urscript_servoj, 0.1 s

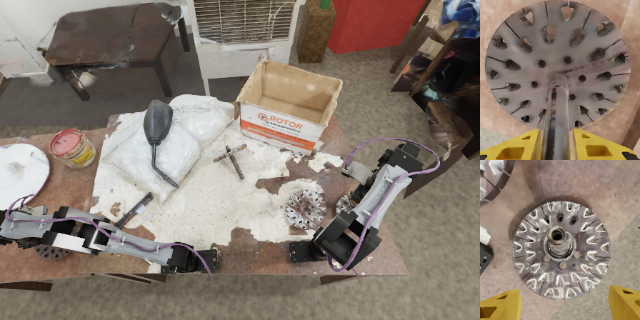R joints -48 70 69 -83 -3 -90, 140 -374 192, 11 -4 -99, 66 -74 10, 56. L joints 79 133 116 -60 6 62, 116 724 78, 15 21 -97, 29 -94 -16, 17. Camera -146 46 976, 49 -3 -87, -8 -100 -2
servoj([-0.8388, 1.2189, 1.1999, -1.4445, -0.0575, -1.5716]) # right
rq_move(102) # right
servoj([1.3716, 2.3215, 2.0317, -1.0461, 0.1044, 1.0806]) # left
rq_move(208) # left

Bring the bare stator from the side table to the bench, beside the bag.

rq_move(103) # right
servoj([1.3963, 2.2817, 2.1323, -1.1229, 0.0921, 1.1227]) # left
rq_move(255) # left
